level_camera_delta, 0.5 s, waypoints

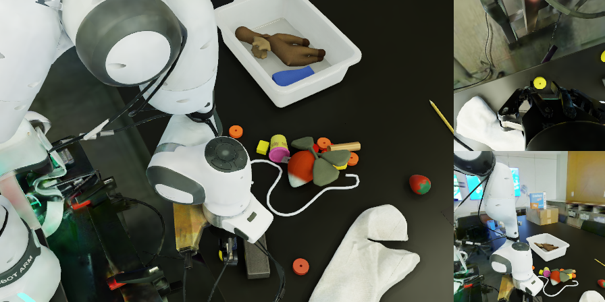R -4 1023 488, 0 100 0, -13 0 99, 52. Camera 1048, 0 81 59, 100 0 0

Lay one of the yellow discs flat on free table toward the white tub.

R502511497500500500460
